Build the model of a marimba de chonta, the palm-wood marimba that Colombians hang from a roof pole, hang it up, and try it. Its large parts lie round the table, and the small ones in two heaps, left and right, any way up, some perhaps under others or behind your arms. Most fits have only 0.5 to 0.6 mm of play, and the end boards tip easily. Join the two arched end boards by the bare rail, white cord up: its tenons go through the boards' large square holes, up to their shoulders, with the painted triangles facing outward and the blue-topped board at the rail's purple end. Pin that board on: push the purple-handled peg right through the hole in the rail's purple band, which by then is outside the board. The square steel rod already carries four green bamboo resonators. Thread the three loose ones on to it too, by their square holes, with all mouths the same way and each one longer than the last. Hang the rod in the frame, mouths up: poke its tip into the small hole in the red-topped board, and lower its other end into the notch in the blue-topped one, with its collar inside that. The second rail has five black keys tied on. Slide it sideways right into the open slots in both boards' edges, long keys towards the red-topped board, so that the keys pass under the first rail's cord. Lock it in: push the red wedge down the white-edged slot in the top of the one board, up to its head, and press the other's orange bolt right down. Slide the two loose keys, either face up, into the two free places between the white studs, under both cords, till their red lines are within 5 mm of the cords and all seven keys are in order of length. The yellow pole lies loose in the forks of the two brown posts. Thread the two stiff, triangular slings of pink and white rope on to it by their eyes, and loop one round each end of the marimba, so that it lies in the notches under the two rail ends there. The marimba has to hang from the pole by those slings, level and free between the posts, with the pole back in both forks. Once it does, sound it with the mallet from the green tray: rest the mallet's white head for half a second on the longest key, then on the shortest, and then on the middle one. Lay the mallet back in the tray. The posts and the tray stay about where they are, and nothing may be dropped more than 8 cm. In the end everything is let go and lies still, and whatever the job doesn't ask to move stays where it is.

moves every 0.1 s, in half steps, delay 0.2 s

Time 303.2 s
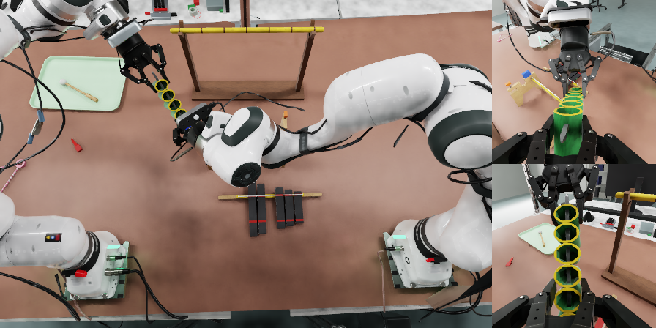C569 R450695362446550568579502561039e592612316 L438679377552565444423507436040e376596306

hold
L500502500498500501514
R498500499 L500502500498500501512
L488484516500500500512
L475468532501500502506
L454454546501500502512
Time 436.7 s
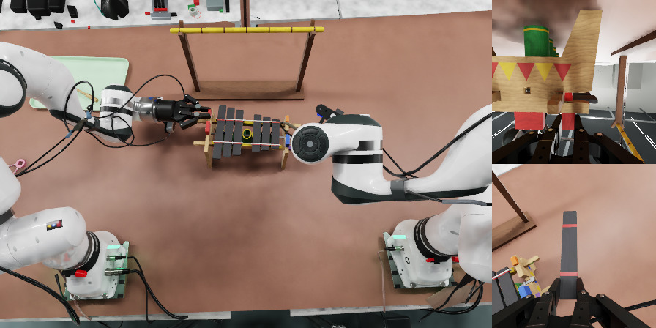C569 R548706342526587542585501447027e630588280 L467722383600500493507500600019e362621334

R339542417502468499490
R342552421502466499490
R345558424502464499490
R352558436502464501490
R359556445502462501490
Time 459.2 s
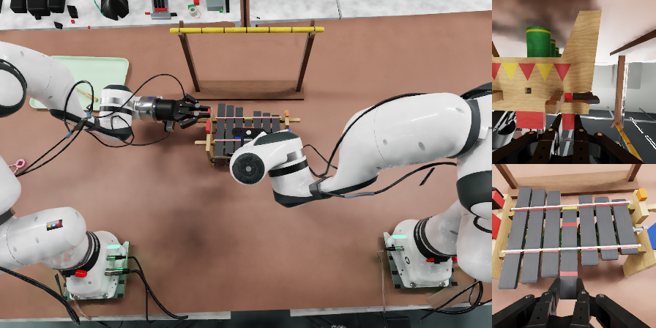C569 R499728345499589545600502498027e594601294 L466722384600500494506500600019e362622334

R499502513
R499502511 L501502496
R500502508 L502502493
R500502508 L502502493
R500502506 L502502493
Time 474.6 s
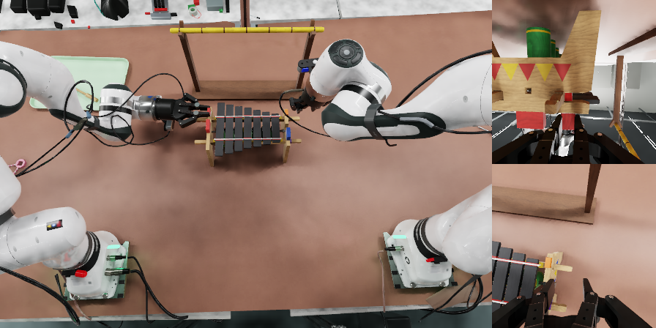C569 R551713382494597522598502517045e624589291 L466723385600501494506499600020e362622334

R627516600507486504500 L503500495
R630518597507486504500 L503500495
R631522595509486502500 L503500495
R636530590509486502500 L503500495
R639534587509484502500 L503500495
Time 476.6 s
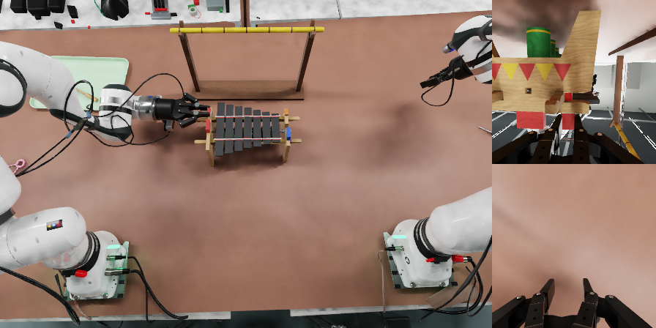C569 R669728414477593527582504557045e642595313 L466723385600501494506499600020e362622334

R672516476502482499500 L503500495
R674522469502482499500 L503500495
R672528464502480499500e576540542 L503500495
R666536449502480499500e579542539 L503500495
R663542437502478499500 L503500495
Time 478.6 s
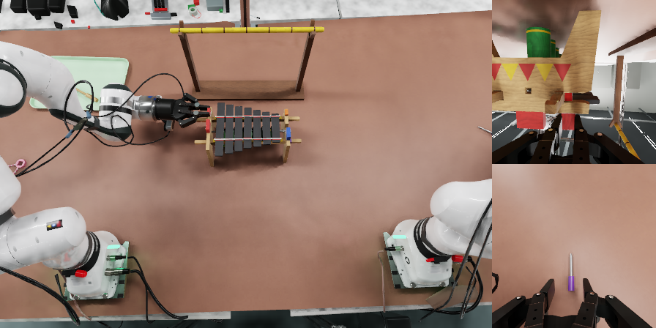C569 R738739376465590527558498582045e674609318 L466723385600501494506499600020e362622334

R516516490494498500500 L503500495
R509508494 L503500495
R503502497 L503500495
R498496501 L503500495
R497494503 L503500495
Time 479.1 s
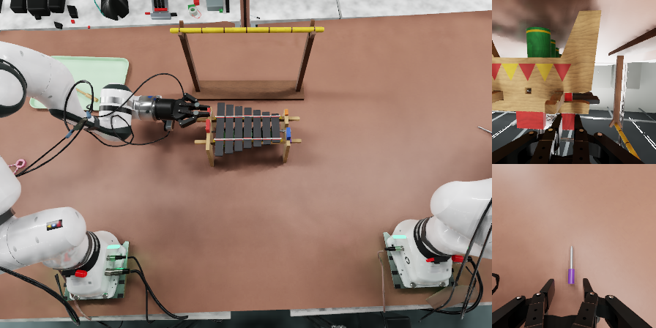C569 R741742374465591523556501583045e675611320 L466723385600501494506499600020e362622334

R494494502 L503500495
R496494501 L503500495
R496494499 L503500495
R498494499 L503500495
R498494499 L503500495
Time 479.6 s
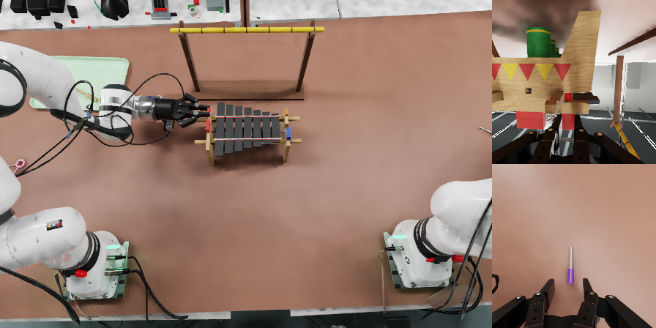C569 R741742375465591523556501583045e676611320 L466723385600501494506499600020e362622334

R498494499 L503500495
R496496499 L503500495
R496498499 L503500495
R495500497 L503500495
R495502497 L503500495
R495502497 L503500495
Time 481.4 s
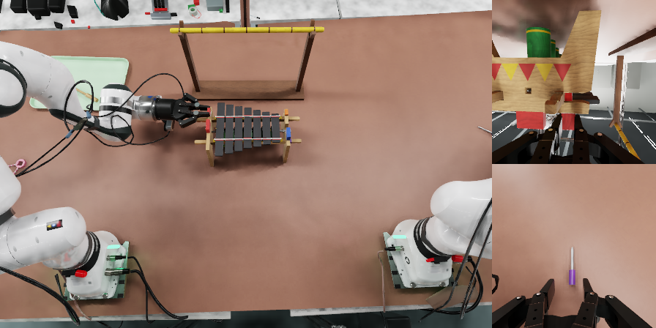C569 R739743374465591523557501582045e676611320 L466723385600501494506499600020e362622334

R493582521504508499500 L480478501500500500515
R503564518504506499500 L461450502499500498507
R507548519506504498500 L479418498500500515506
R510536520508504498500 L498390492501500533506
R512526522508502498500 L544376480501500551506
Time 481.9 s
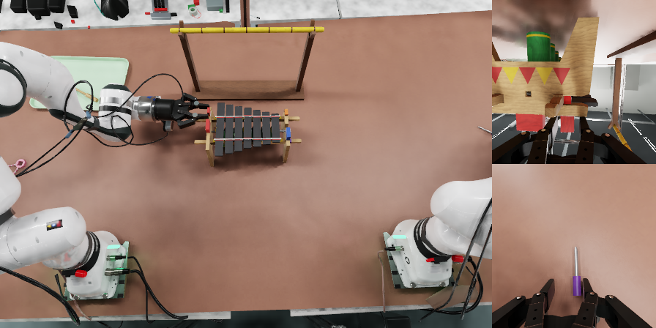C569 R735755374465591521559504581045e677614323 L464723386600502496504500600034e364618331

R513520519508502498500 L582374467501498564500
R515518517508502498500 L610392462502496568500
R515518517508502498500 L620412461503494565500
R515518517508502498500 L622432467502492560500
R515518517508502498500 L619450474501494556500
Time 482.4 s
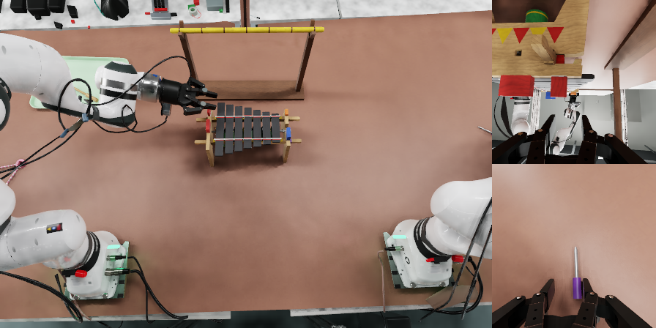C569 R735756375465591521559504581045e678616324 L478709386592539496504500600040e376603315

R514516515506500498460 L619464488500496552500
R511512511504500499460 L624470500500494546500
R511506509502500499460 L628482507498494540500
R508502506502500499470 L629496511497494536500
R503498503500500500485 L622512513496494532500
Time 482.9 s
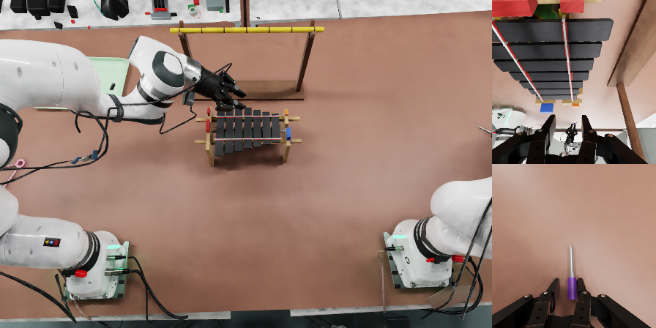C569 R736759376466591525560501580015e678617325 L501704382570571500502498600040e390599306

R500498500500500500488 L614518515495494528500
R498498499500500500488 L599524515496496522500
R497498497500500500488 L590526513495496518500
R497498497 L573526509493498514500
R497498497 L558524509493498512500
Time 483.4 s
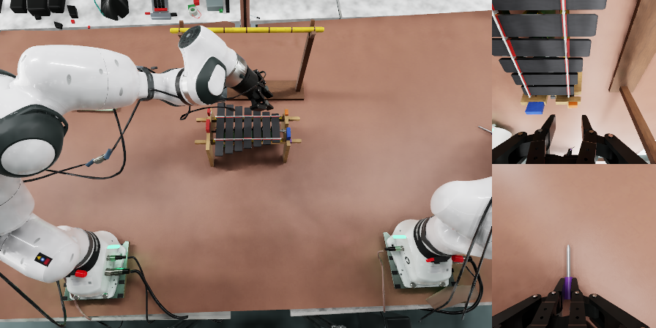C569 R737759377466591525560500580012e679618325 L521709383555583503500497600040e404606310

R497498497 L537510507494498508500
R497498497 L518498504493498506500
R497498497 L504488501493498504500
R497498497 L498482499493498504500
R497498497 L497480497495498503500
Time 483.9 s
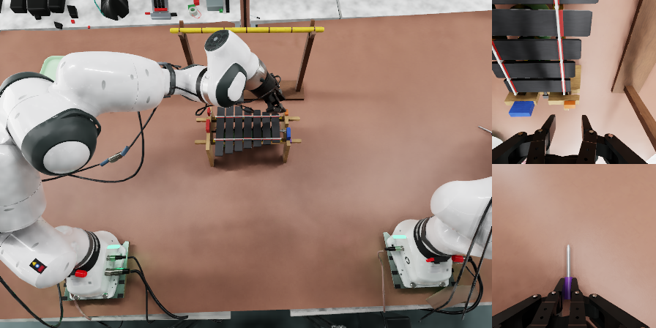C569 R737759377466591525560500580012e679618325 L529715385552585503500497600040e411613313

R497498497 L497480495495498503500
R496498499 L497484495495498503500
R496498499 L497488495
R496498499 L495492495
R496498499 L495494495
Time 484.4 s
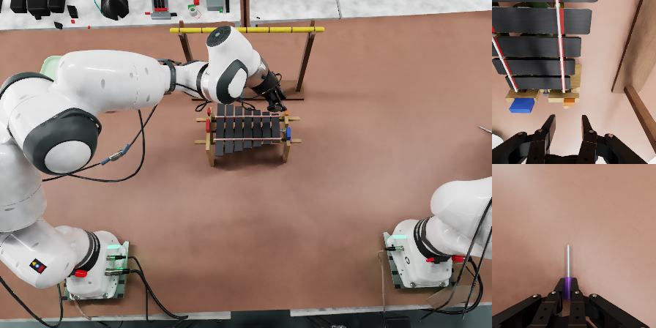C569 R737759377466591525560500580012e679618325 L529713385551586501499499600040e412613314

R496498499 L495496495
R496498499 L495498495
R496498499 L495500495
L495500495
L495502495
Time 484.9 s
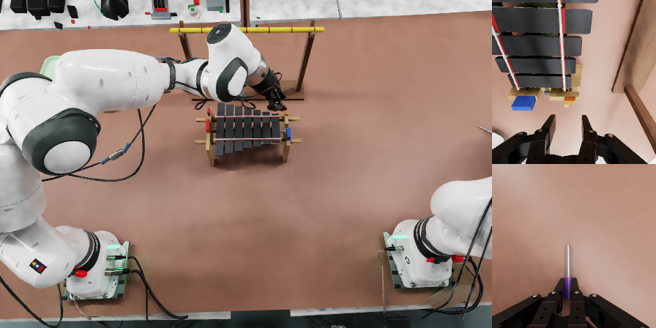C569 R737759377466591525560500580012e679618325 L529712385550586501499500600040e411612313

L495502497
L497502497
hold
hold
hold
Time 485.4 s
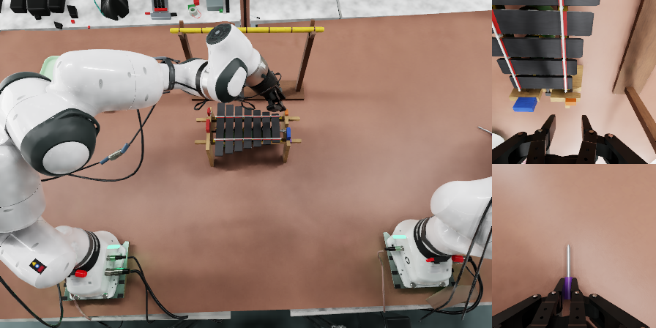C569 R737758377466591525559500580012e678617325 L529712384550587501499500600040e411612313

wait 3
R502464499 L509524504
R501428502 L516550504
R474402528495510497490 L522566504
R444388553491518496490 L529576509
R407396577486526493490 L530566511
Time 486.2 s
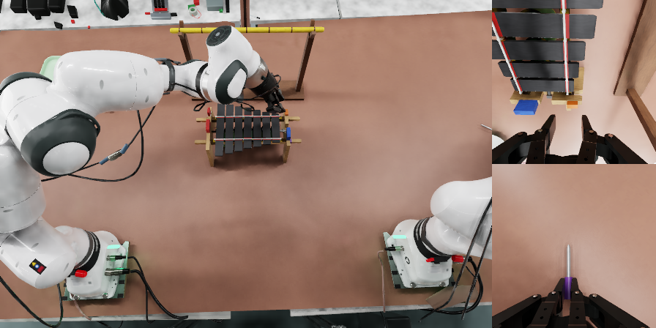C569 R737750380469591528562498579012e673613323 L529717383549587501499500600040e412613313

R390412592483530490490 L528550513
R378432591480532487490 L528534517
R374444584478534487490 L528526519
R367458569480534487490 L526518520
R365466559480534489490 L526514518
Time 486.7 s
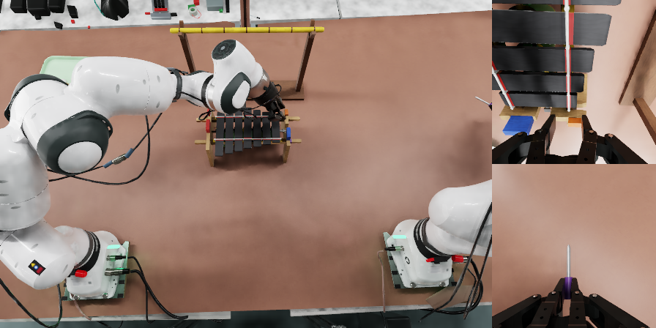C569 R718735399478594527575499567012e659603320 L530724382548587501498500600040e415616315

R358476543483532490490 L523512517
R354482533485532492490 L523512517
R350488526485530492490 L519512516
R349490522485530492490 L515508510
R347490523487530491490 L508504506499502498460
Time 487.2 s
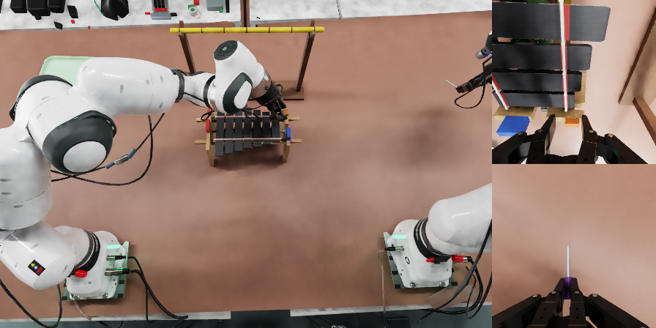C569 R687731411487597521587501550012e645598317 L532725384549587501498500600040e416618316

R350488526489530491490 L504498501499502498460
R349488518490530492490 L499496498499500498461
R350486512492528492490 L497498495498500501477
R351484495494528493490 L497500495498500501480
R352482482496528493490 L497500495498500501480
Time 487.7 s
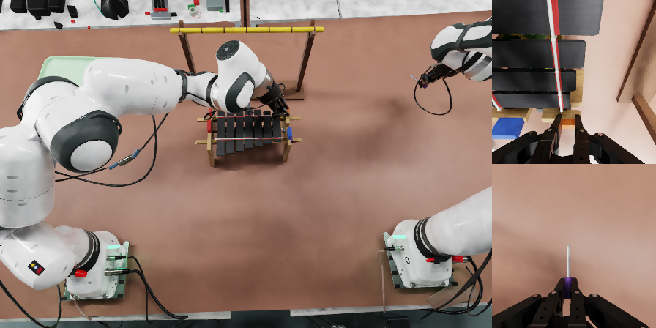C569 R654730416492598516595502533012e635595313 L533726385550587501499499600021e417620317

R353480463498526494490 L497500495498500501480
R354476452501526496490 L497500495
R354474444501524498490 L497500495
R353474440503524497490 L497500495
R354472436504524499490 L497500495
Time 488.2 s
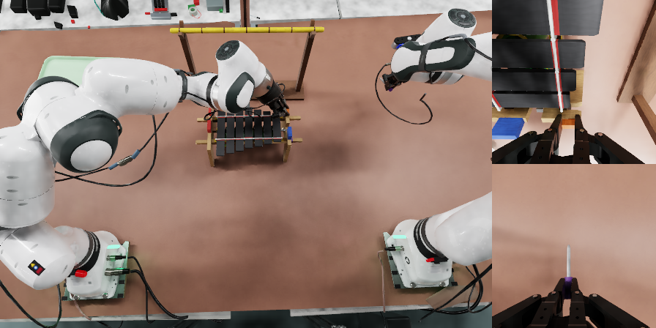C569 R622729409496599514599501516012e629593306 L533726385550586501499499600021e417620317

R354474436506522498490 L497500495
R365474429506520498490 L497500495
R374474424508516498490 L497500495
R388474416510512497490 L497500495
R397474410512510497490 L497500495
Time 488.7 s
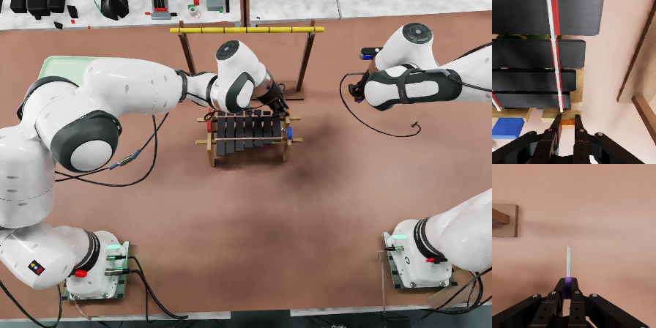C569 R592726395497599515600502504012e628590297 L533726385550586501499499600021e417620317

R408472398514508498490 L497500495
R413472393514506498490 L497500495
R418470390516504500490 L497500495
R418470390516502500490 L497500497
R421472393518502499490 L497500497
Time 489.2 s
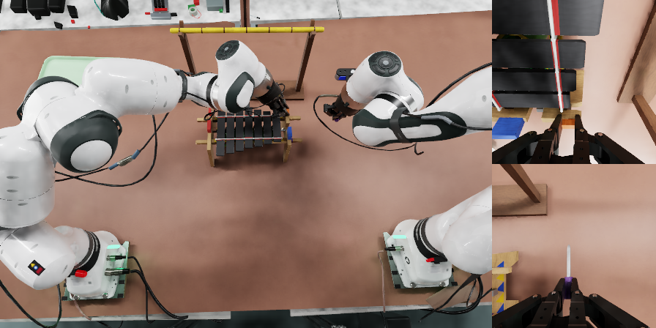C569 R571724373499598520600502500012e630588287 L533726385550586501499500600021e417620317

R422474397518502499490 L497500497
R429478407520502499490
R433484414520502499490
R437490422522504498490
R438494426524504498490
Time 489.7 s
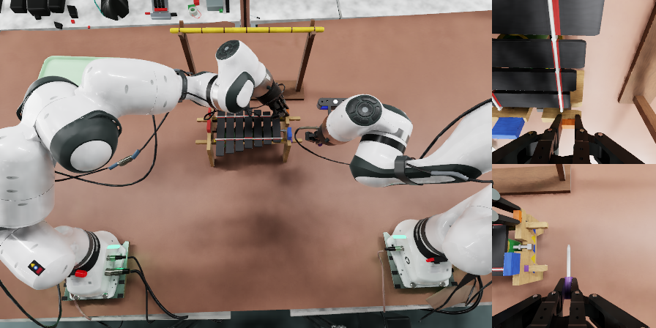C569 R556722350498596528600502501012e632587277 L533726385550587501499500600021e417620317

R439498427526504497490
R439498429528504497490
R442500439529504498490
R441502450527504499490
R444514478520504499490
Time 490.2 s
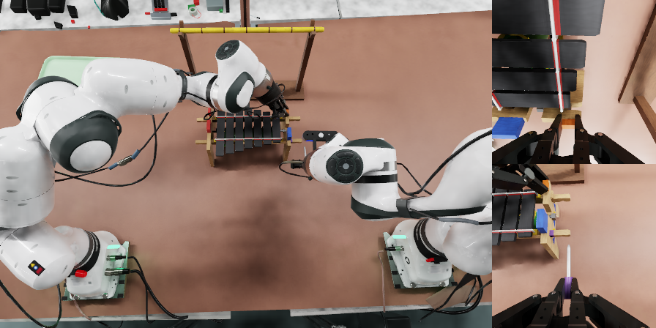C569 R545723331498592540600502501012e629587273 L533726384550587500499500600021e417620317

R445528503515502500490
R449542524508504500490
R452552536
R457540534
R460524529
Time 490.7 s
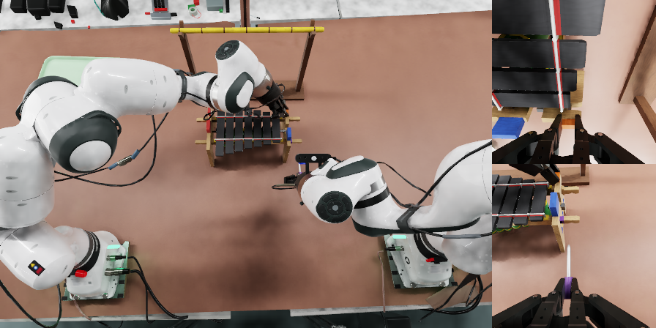C569 R541729327499588548600501501012e624588275 L533726384550587500499500600021e417620317

R463508524
R467494523507502502490
R469490523507502504490
R471490522507502504490
R476494517505502503490
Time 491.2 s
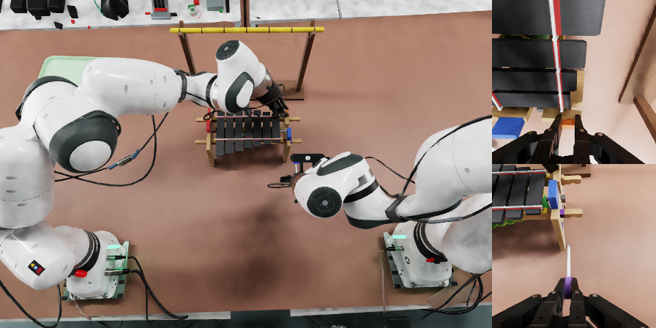C569 R539732328500589546600500500012e618589282 L533726384550587500499500600021e417620317

R484500510
R491504505
R496504501
hold
hold
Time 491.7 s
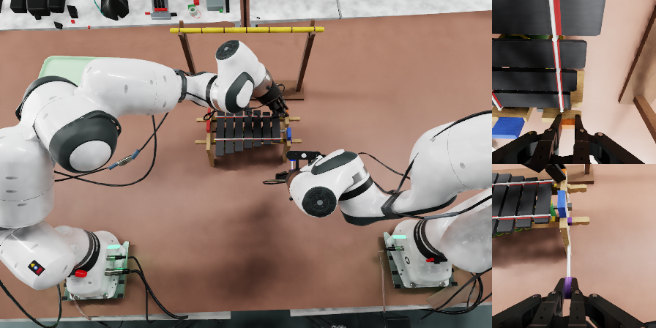C569 R536732330499588548600501499013e617590283 L533726384550587500499500600021e417620317

R504496499
R504496499
R504496501
R504496501
R504496501
R504496501
R504496501
R504498515
R503500528
R503500528
R500502531
R496504530500500500490
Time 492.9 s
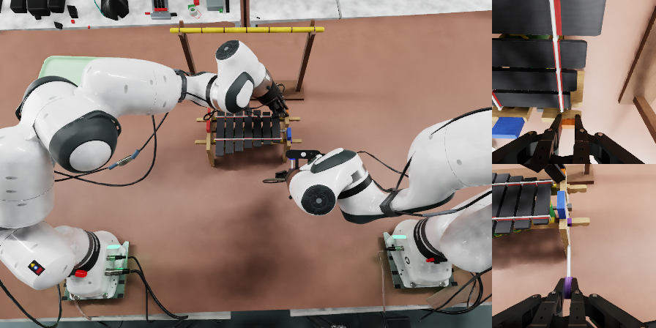C569 R536732333500587549600501499013e617590284 L533726384550587500499500600021e417620317

R493506529
R491508521
R491510519
R488512518
R488514516
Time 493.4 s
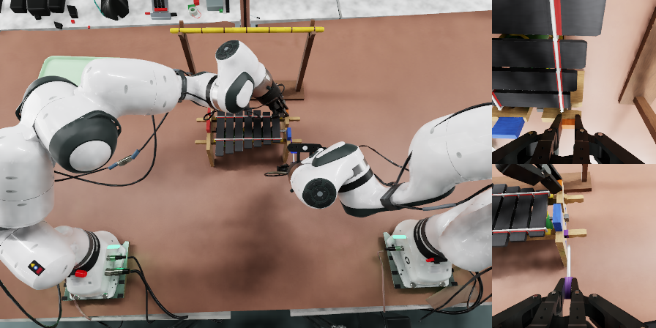C569 R537731337500586550600501498013e617590285 L533726384550587500499500600021e417620317

R486516516
R486516518
R487516514
R488516509
R487514506
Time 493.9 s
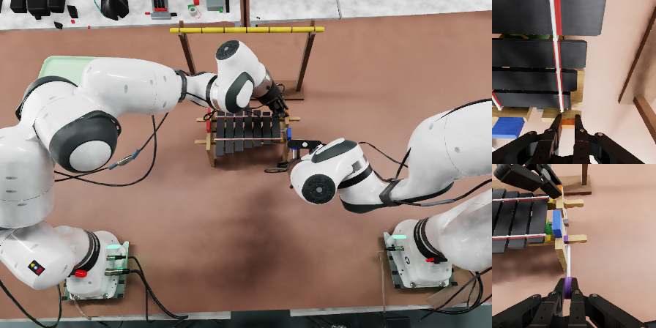C569 R537731340500586551600501497013e617590286 L533726384550587500499500600021e417620317

R486514504
R488514501
R488514501
R490514501
R490510501
R494506500
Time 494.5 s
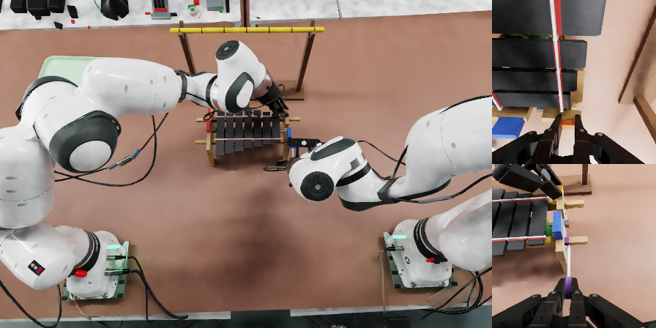C569 R537732341500587550600501497013e616590288 L533726384550587500499500600021e417620317

R496500499
hold
R499496498
R499496498
R499496498
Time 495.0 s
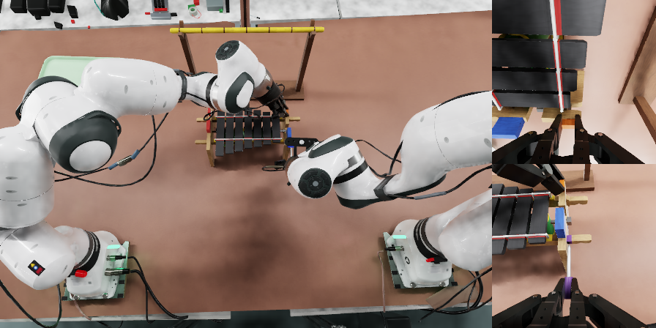C569 R536733341500588548600501499013e615591290 L533726384550587501499500600021e417620317

R499496498
R499496498
R499496498
R499496498
R499496498
R500494500
R499494502
R500494506
R498494509
R499494513
R498494517
R499494519
R499494521
R499494519
R498494517
R500496515
R500496515
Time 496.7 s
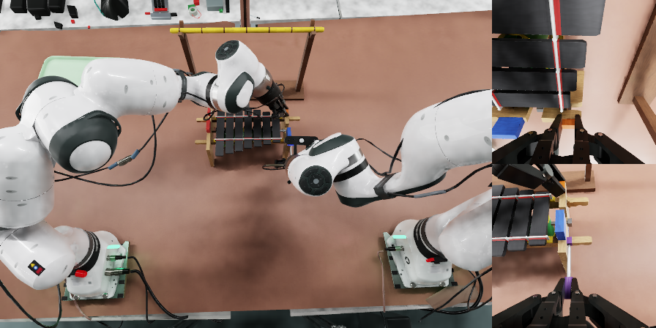C569 R536733342500588548600501499012e615591290 L533726385550587501499500600021e417620317

R500496515
R499496513
R499496513
R500498508
R500498508
R500498506 L501500496
R499498504 L503500495
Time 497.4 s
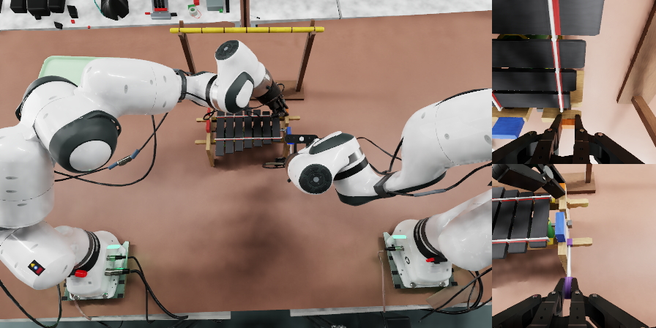C569 R536733343499588548600501499012e615591290 L533726385550587501498499600021e417620317

L503500495
L503500495
L503500495
L503500495
L503500495
R501502504 L503500495
R499502504 L503500495
R500502508 L503500495
R501504510 L503500495
R499504513 L503500495
R500504515 L503500495
R499502513 L502500493
R501502510 L503500495
R500502508 L503502495
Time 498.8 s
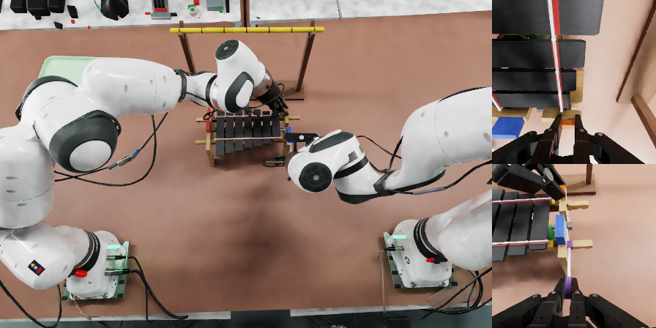C569 R536733345499587549600501499013e615591291 L533726385550587501498499600021e417620317

R500502508 L503500495
R500502506
R499502504
R499502504
hold
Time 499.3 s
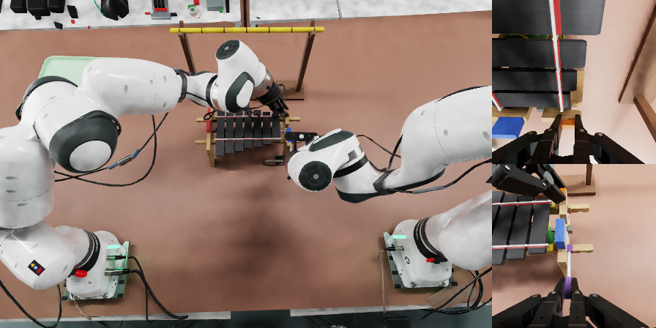C569 R536733345500587549600501499013e615591291 L533726384550587500499500600021e417620317

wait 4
R499502496
R499502496
R499502496
R501502502
R500502506
R499502513
R500500515
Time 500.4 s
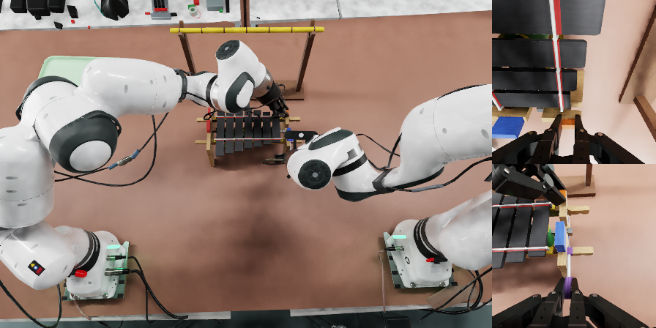C569 R536733347500587549600501499013e614591292 L533726384550587500499500600021e417620317

R500500516
R500500516
R499500511
R500500506
hold
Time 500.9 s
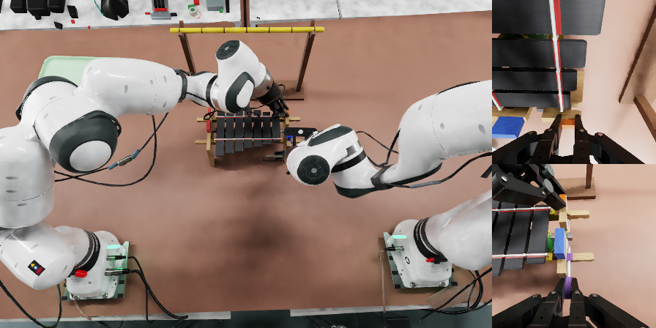C569 R536733349500587549600501499013e614592293 L533726384550587500499500600021e417620317

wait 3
R500498500 L500500500
hold
R499498498500500500514 L500500500500500500516
R499498498500500500514 L500500500500500500516
R499498498500500500514 L499500498500500500516
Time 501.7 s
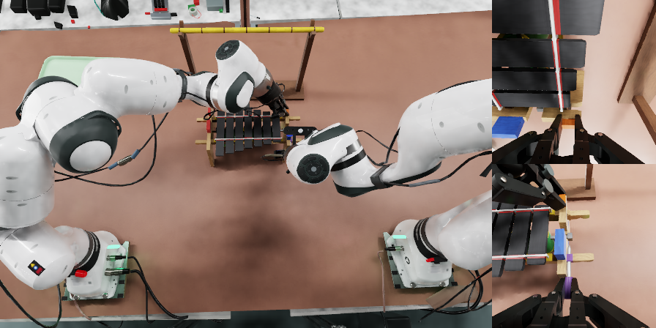C569 R536733350500587549600500499012e614592294 L533726385550587501499500600021e417620317

R503500495500500500508 L498502501500500500508
R507506488 L492502508
R508508485 L489502511
R510508485 L491502511
R511508489 L491502506
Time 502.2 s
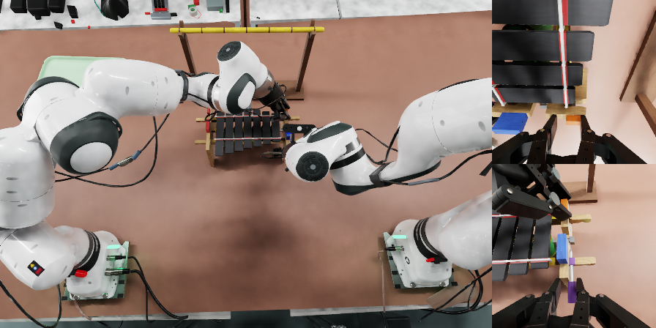C569 R534731351499587550600501499026e614592294 L534726384550587501498500600036e417620316

R512508491 L495502503
R507504496 L496500501
R503500497
R501472487 L485476498
R501444473 L470452498
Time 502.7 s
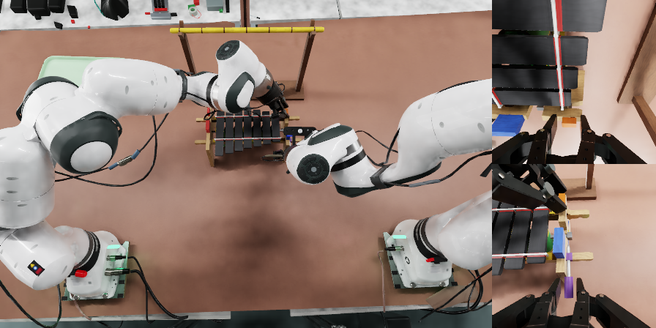C569 R536733350500587549600500499026e615591292 L533726385550587501498500600036e417619316

R533420483499510502500 L445430494499502504532
R568400498498518501500 L417416485498500509532
R616400529498528501500 L370422471497496519530
R644406550498534501500 L332434461496492530517
R661424566498540501540 L307448455495488536505
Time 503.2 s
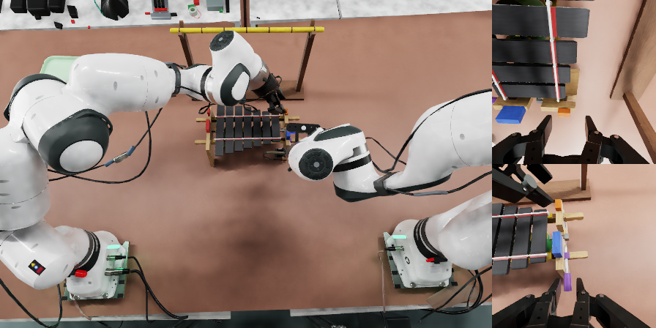C569 R540723349503589546600501492026e621589284 L527716387549587502497499600063e412613313

R664442571497542503540 L297456454496484540500
R659462575497544503540 L293466457497484542500
R653478577497546503529 L296474458496486540500
R649492578496546501517 L297484464496488540500
R644500579496548501505 L297492470496488538500
